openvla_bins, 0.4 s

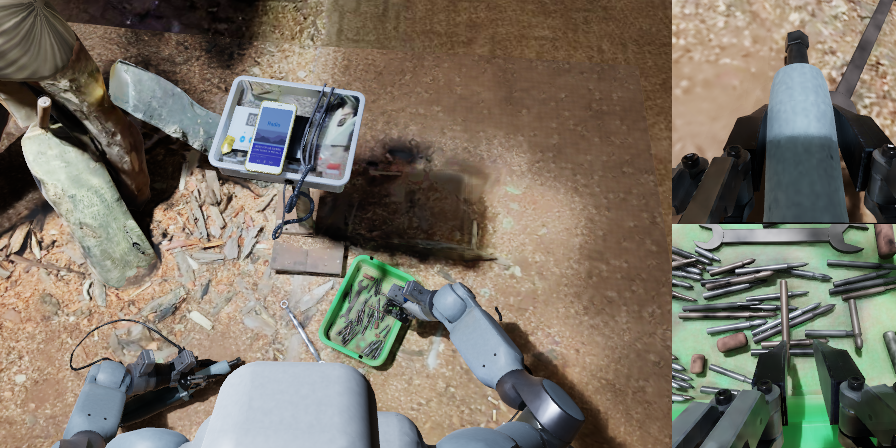R 146 238 1553, -44 17 88, 44 -82 38, 18. L -318 396 1502, 76 7 64, 44 67 -60, 38. Camera 1545, -1 -42 -91

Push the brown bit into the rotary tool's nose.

126 134 126 128 128 128 47 128 128 128 128 128 128 50
